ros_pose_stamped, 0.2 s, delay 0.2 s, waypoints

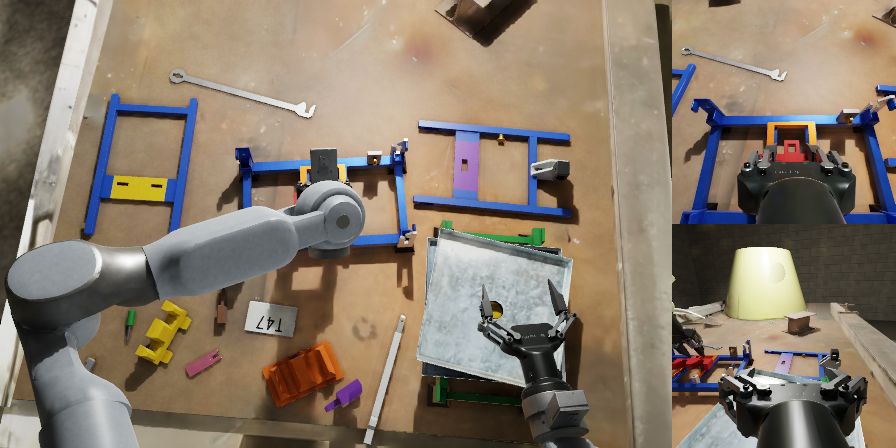R 419 -207 164, 95 17 -26, 17 -99 -1, 102. L 597 118 68, 51 9 -86, 14 -99 -1, 45. Camera 156 56 1149, 32 3 -95, 8 -100 0
right_pose: {position: {x: 0.4192, y: -0.2067, z: 0.1636}, orientation: {x: -0.791, y: -0.062, z: -0.606, w: 0.057}}
right_gripper: {position: 0.1018}
left_pose: {position: {x: 0.5973, y: 0.1177, z: 0.0679}, orientation: {x: -0.961, y: -0.067, z: -0.268, w: 0.026}}
left_gripper: {position: 0.0449}

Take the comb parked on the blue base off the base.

left_pose: {position: {x: 0.6012, y: 0.1166, z: 0.0612}, orientation: {x: -0.960, y: -0.069, z: -0.269, w: 0.030}}
left_gripper: {position: 0.0454}
